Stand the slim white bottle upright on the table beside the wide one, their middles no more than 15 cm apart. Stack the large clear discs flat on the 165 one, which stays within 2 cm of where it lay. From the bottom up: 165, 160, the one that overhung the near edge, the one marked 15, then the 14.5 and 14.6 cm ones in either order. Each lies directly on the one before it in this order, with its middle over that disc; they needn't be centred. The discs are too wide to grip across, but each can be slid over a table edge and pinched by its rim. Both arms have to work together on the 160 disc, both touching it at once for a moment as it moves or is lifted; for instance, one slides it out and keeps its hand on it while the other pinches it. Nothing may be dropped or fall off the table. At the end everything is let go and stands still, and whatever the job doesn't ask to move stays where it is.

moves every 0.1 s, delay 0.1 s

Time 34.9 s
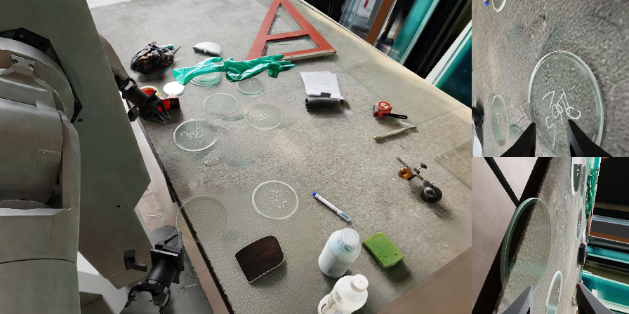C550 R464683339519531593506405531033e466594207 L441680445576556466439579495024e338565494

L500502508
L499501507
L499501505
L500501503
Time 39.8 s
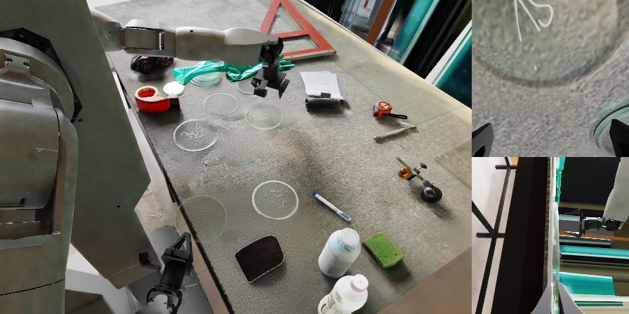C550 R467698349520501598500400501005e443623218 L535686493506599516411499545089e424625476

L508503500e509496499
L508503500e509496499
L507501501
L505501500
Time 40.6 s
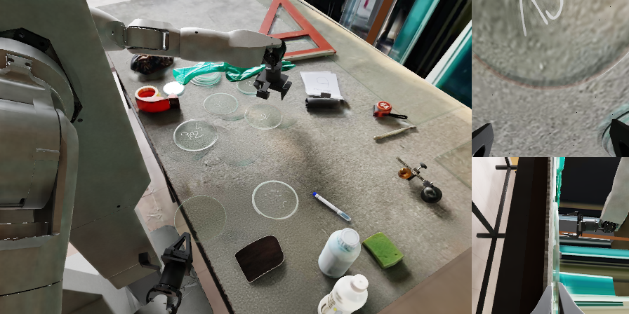C550 R466698349520501598500400501005e441623218 L538689494506599516411498546089e427625475

L501499499
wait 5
R501489500 L500505502
R501479501 L501509503
R506468503 L500511504
R513468503 L499510505
R515469504 L500508504
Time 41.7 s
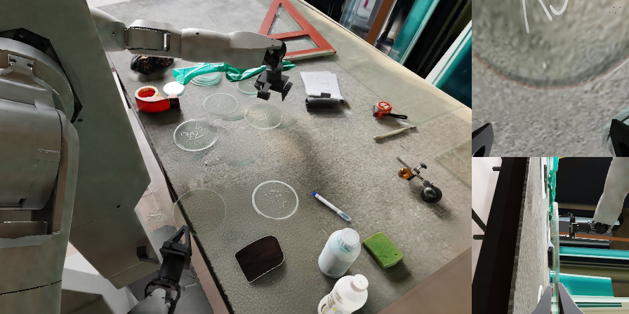C550 R467690351520501598500400501005e443620215 L539690495507598516411499546089e427625475

R516471510500499500496 L499510502
R517474515499497500496 L499512500
R517475517498496500496 L499513500
R520482525498494499496 L498513500
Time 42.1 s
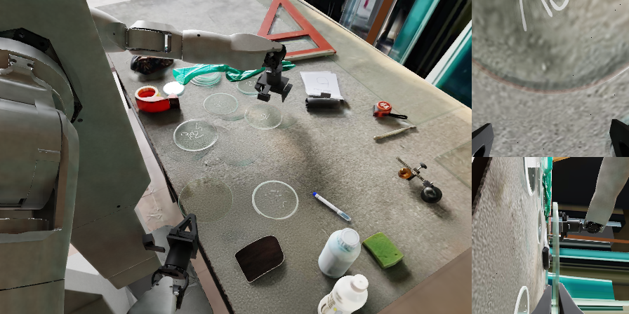C550 R473678356517504599501400503005e450617214 L539694496508598516411499546089e428625474

R520492531497491499496 L497511500
R520497535497490500496 L498509501
R515495524500495500496 L498506501
R512496525499495500496 L498506501
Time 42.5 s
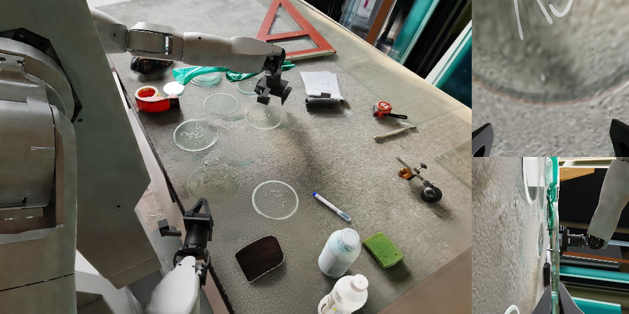C550 R479676366505508600500400508005e455621218 L539696496507598516411499546089e429626473

R509500530497492501496 L498507500
R510499538497489501496 L498508500
R514492526501495499496 L498507500
R511493526500496499496 L498507500
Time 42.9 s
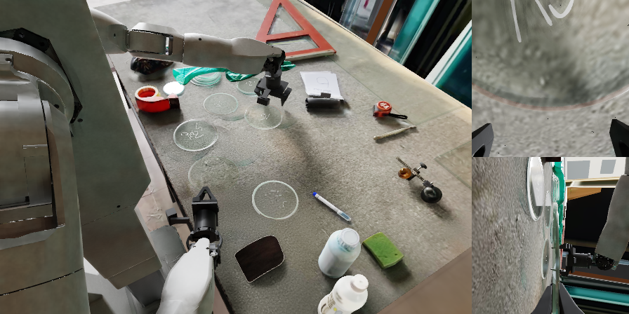C550 R482676378493512599499401512005e459630226 L539698496507598516411499546089e429626473

R500500531497492501496 L498506500
R497502538496489501496 L498507500
R505491529501495500496 L498506500
R504491528500496500496 L498506500
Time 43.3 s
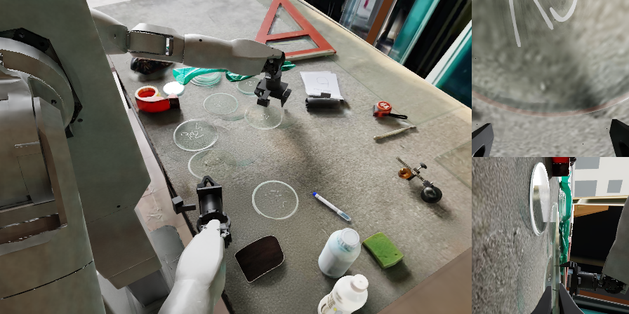C550 R480678387482517597499401517005e462637234 L539699495507598516411499546089e429627472

R497498530497493501496 L498507501
R492501537496490501496 L498507501
R497492529501495501496 L498506501
R498491528501495500496 L498504500
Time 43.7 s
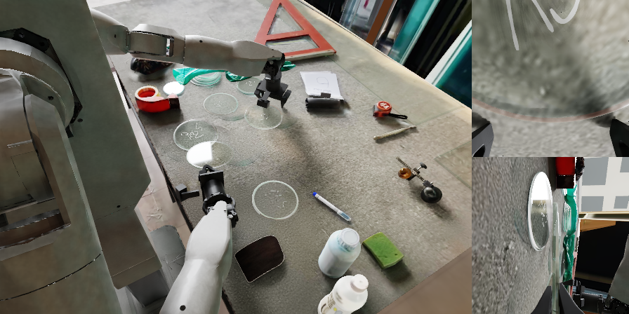C550 R477678400472521594497402521005e466645245 L539700496507598516411499546089e429627472

R496498531498493501496 L498504500
R493500537496491501496 L498505500
R497493529500495501496 L498504500
R496489529501494501496 L498504500
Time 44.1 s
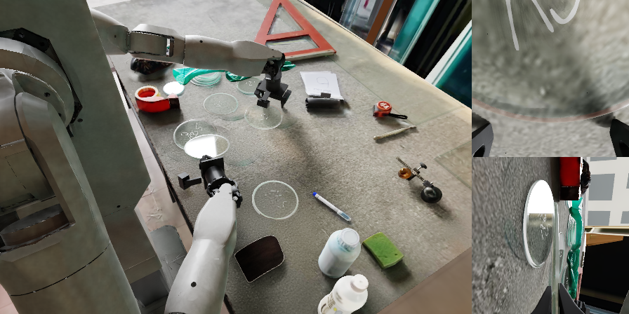C550 R475680409464526590495404526005e469650255 L539700496507598516411499546089e429627472

R494496531498492501496 L498504500
R493500537497491501496 L498504500
R498493529500495501496 L498504500
R495490529500494502496e520503529 L498504500
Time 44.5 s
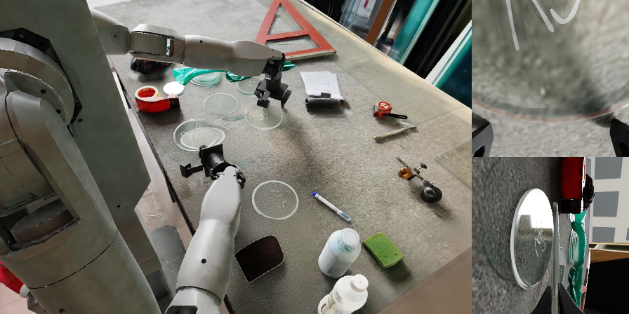C550 R472679421455528584493404528005e474655269 L539700496507598516411499546089e429627472

R491496532498492502496e525501535 L498504500
R494499537496490500496 L498504500
R497500537498493500496 L498504500
R497501533500494501496 L498504500
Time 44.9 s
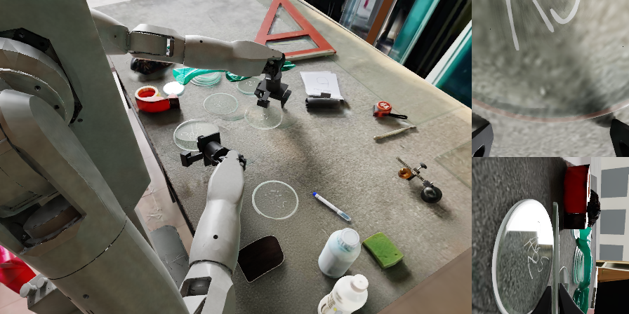C550 R469681432445532577490406533005e481656281 L539700496507598516411499546089e429627472

R496512518500496501496e518495521 L498504500
R496517506e518493508 L498503500
R504512499499500500521 L498503500
R512502500500502500521 L498504500
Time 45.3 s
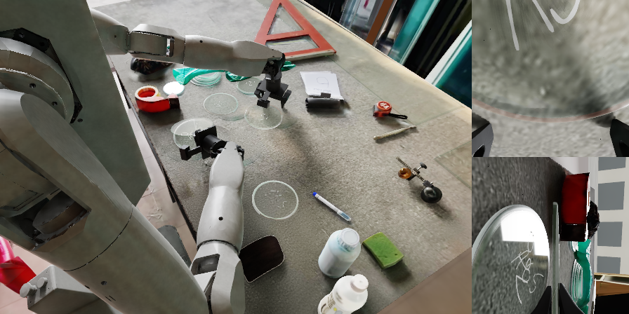C550 R465685437441532574490406532006e485656289 L539700496507598516411499546089e429627472

R507498501501502500516 L498504500
R504500501 L498504500
L498503500
R502501500 L498504500
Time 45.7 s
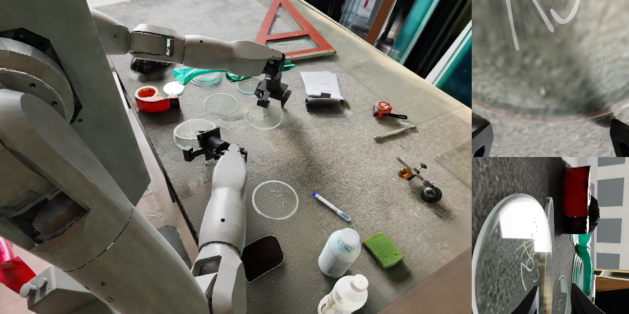C550 R468685437442531576491406531024e486655288 L539700496507598516411499546089e429627472

R502502500 L498504500
R501504500496500499500 L498504500
R501506501492500498500 L498503500
R501508502488500496500e517492508 L498504500
R499508504486500496500e520491513 L498504500
R500507504485499495500 L498503500
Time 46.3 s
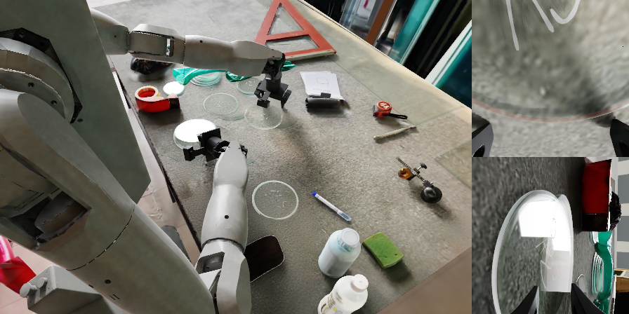C550 R467690436444544570487411545024e488654290 L539700496507598516411499546089e429627472

R504506505485500495500 L498504500
R504501496491500497500 L498504500
R504497485497500499500 L498504500
R504489479 L498504500
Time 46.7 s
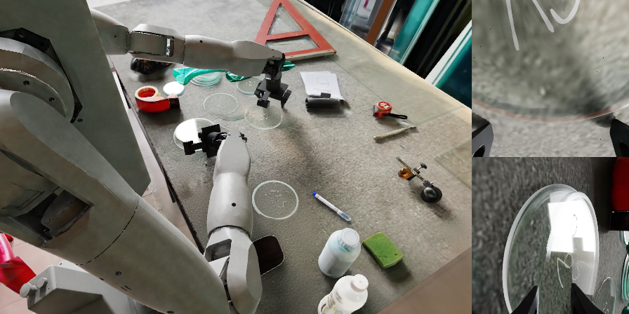C550 R468690436447557562482420558024e494652293 L539700496507598516411499546089e429627472

R507489478 L498503500
R506487483 L498504500
R504487488 L498503500
R501494493 L498504500
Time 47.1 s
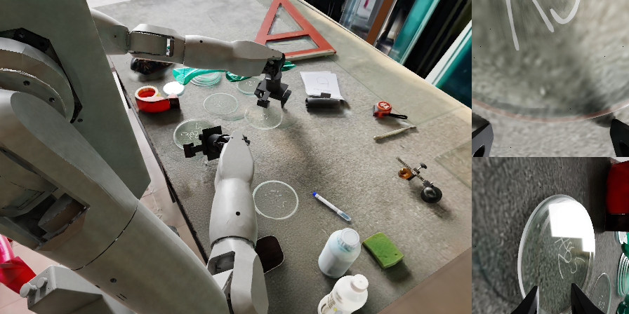C550 R471686429447558562483421559024e495649287 L539700496507598516411499546089e429627472

R501496495 L498504500
R501494495 L498504500
R502494495 L498503500
R502493496 L498503500
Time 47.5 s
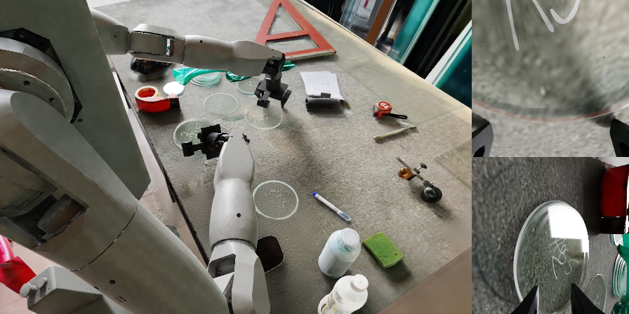C550 R470683428446557562483421559024e496649285 L539700496507598516411499546089e429627472

R503495496 L498503500
R503494496 L498504500
R503494496 L498504500
R503497497 L498504500
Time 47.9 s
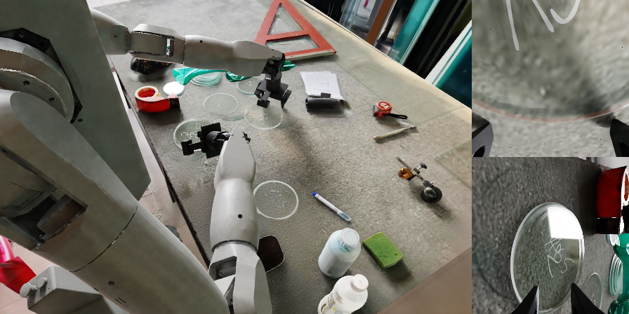C550 R470681427446557562483421559024e497648284 L539700496507598516411499546089e429627472

R502500498 L498504500
R501501499 L498504500
L498504500
L498504500
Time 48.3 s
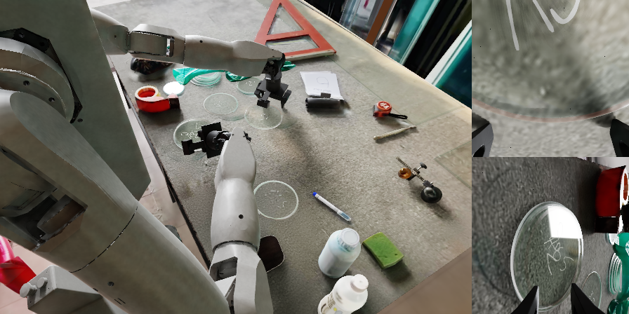C550 R471680426446558562483421559024e497648284 L539700496507598516411499546089e429627472

L498503500
L498503500
L498503500
L498504500
L498504500
L498504500
L498504500
L498504500
R509498495498500498500 L496501496
R519497491496500496500 L494498492
R530494487494501493500 L490498487501500501500
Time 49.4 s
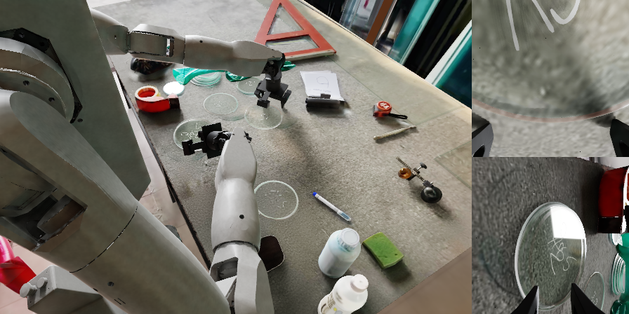C550 R472680425447560560482423561024e498647283 L539700495507598516411499546089e429627472

R536493485493502491500 L490499484
R532493487495502492500 L491500487
R531497486494502492511 L489500486
R531500484492502491511 L487499483
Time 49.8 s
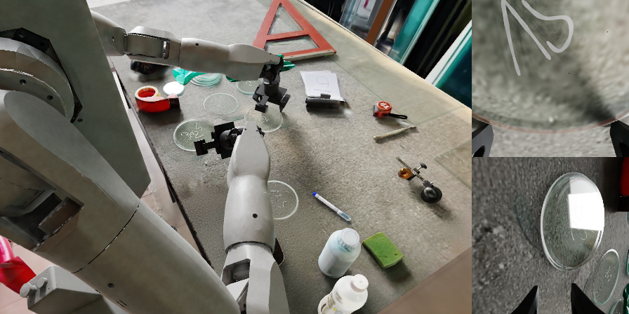C550 R486678419457572555475432569029e505641280 L536700488507598517411498546089e425629472

R530499485492501491506 L487500481
R531499486492501490511 L487500480500501500500
R533500486491502490510 L486499479501501500500
R528501487493502491506 L486500481
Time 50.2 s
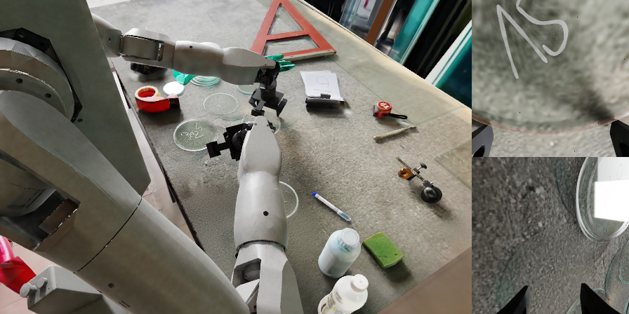C550 R498678413467582547469443576041e509636279 L533700481508598517412499547089e421631473

R529501487493501491511 L486500481501501500500
R532503484491501490511 L486499481502501500500
R528502487492501491507e505494500 L486500483
R530500487493502490511e505495500 L487500482501501500500
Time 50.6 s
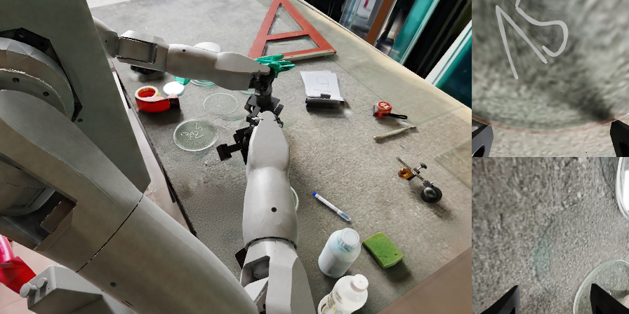C550 R508678408478590538464457582054e513632278 L529700472509598518412499548089e416633473

R532502485492502490510 L487499480501501500500
R528504486492502491506 L487500482
R530502487492502490511 L487500482501502500500
R532501486491502490511 L487499481
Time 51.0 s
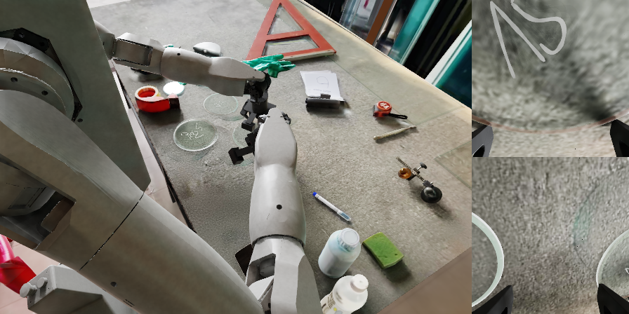C550 R522679401493596527461473588068e516629278 L525700464510598519413499549089e413635472

R528501487492501491506 L487500483501502500500
R531501486493501491511 L488500484501503501500
R532503484492501490510 L487499482
R530503485492502491506 L487499483500502501500
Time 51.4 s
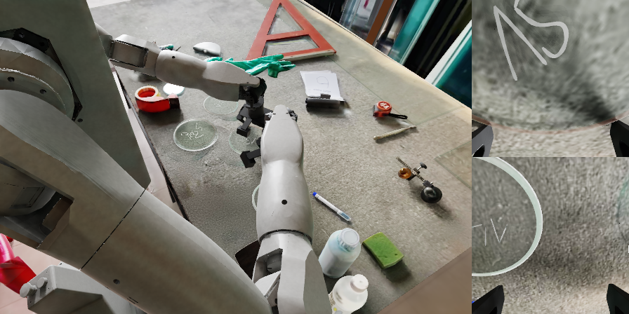C550 R534680395506599515461488591083e518627279 L521700457511597520415499552089e410636472

R529507486493501493507 L488500483500503500500
R530511487495500494506 L488499483500504500500
R529513486495500495500 L488499485501503501500
R524515487497501497500 L487499481501505501500
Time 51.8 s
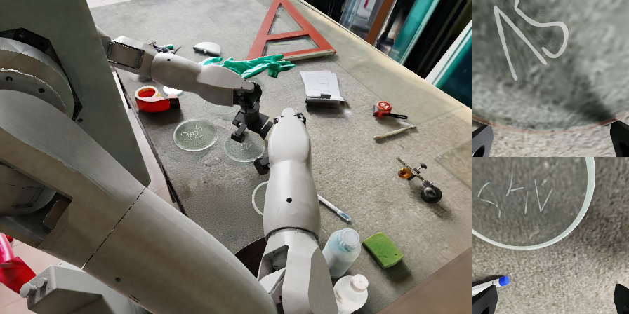C550 R544683391515599508462499592089e520625279 L518700450512597519417499556089e408637472

R519515490 L486499477500506500500
R510511494 L485499474500508500500e493497505
R503506496 L484499475500509501500e495496506
R499503500 L485498477500510501500
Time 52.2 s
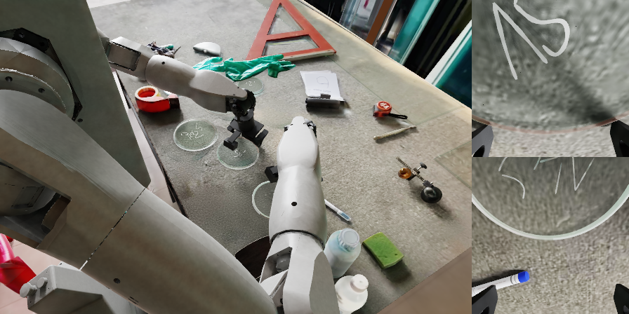C550 R551687387517598506463501593089e520624278 L513700441514597519422499563089e405637472

R498502501 L485498475500511501500
R498502501 L485498475500512500500
L483500475500513500500
L481500478500513501500
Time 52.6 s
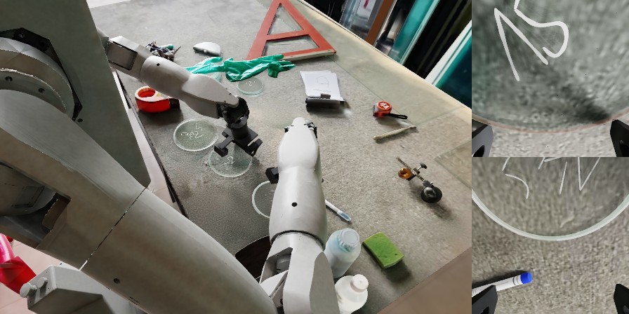C550 R551687387517598505463501593089e520624278 L507700429517597516435499576089e403637473

L480500480500513501500
L478499480499513501500
L475500480499514502500
L472500482500512502500
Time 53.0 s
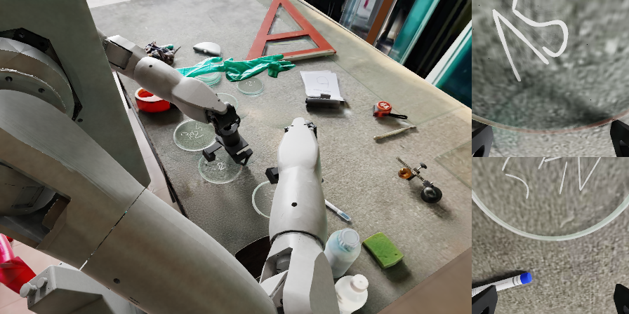C550 R551687387517598505463501593089e520624278 L501700421518598512448499586089e400637474

L472499484500511502500
L468500485499510502500
L467500488499508502500
L465500491500505502500
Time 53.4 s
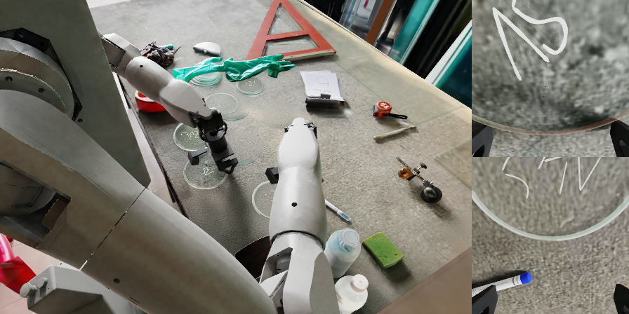C550 R551687387517598505463501593089e520624278 L489700413518598508463499593089e394635476

L464500491500504502500
L463500491500503502500
L462500493
L467500495
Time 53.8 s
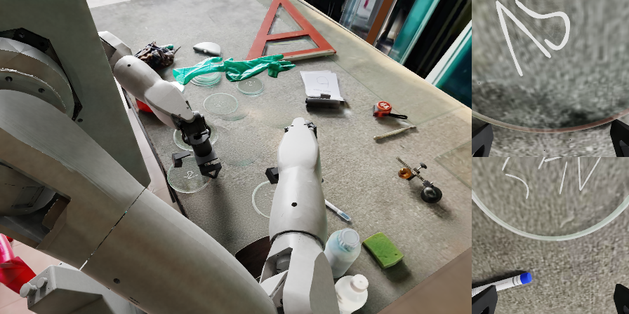C550 R551687387517598505463501593089e520624278 L478700409517598506468500595089e388634477

L471500497
L488495502
L503489506
L508480506
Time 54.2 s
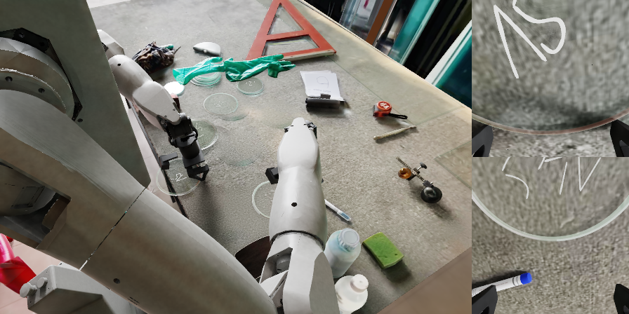C550 R551687387517598505463501593089e520624278 L469700407516599506468500595089e383633478

L507476505
L504476503
L501481502
L500487504
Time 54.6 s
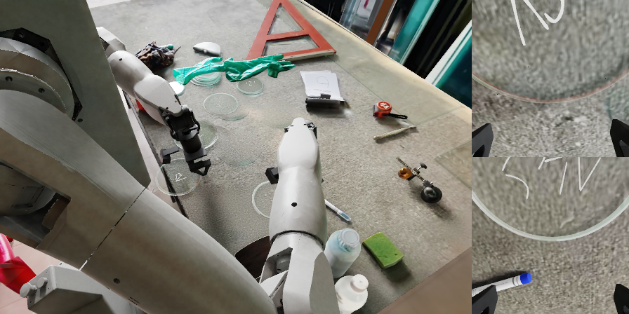C550 R551687387517598505463501593089e520624278 L471693407515599506468500595089e385632479

L501488504
L501489504
L501489504
L501489504
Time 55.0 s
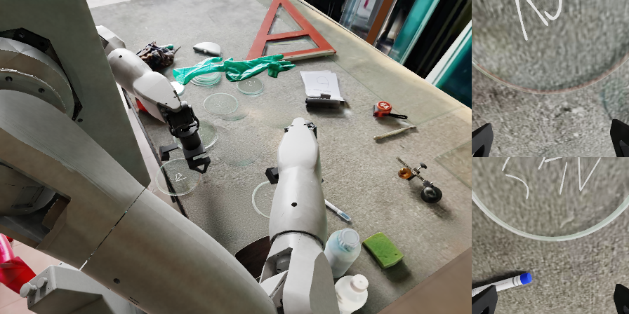C550 R551687387517598505463501593089e520624278 L471690407515599506468499595089e385631480

L501488504
L501489504e505491507
L501492504e504492507
L503494506
